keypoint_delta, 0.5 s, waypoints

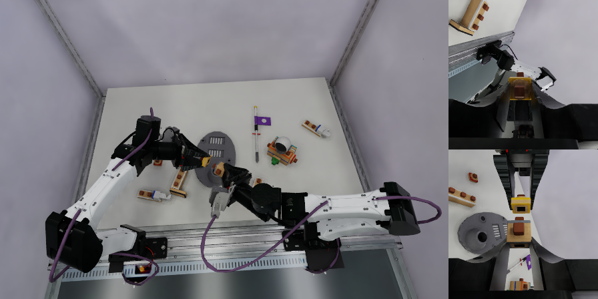R -7 725 348, -75 13 65, 29 -81 50, 31. L -72 726 392, 88 44 20, 30 -82 49, 31. Camera 974, -1 86 51, 100 1 0

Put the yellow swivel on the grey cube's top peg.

R500500500509475515491525484 L505504494496520477515469507
